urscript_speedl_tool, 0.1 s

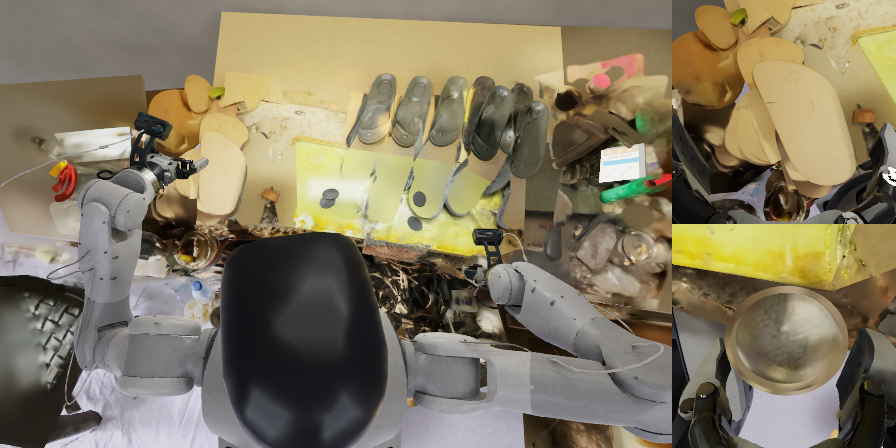R 397 1107 215, 1 94 34, 100 -1 -1, 86. L -358 873 455, 26 57 78, 94 4 -34, 126. Camera 1132, 0 95 30, 100 0 0

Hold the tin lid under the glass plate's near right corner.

speedl(in_tool([-0.022, -0.006, 0.000, 0.01, -0.02, 0.01]), a=5) # right
rq_move(102) # right
speedl(in_tool([0.000, 0.000, 0.000, 0.00, 0.00, 0.00]), a=5) # left
rq_move(0) # left
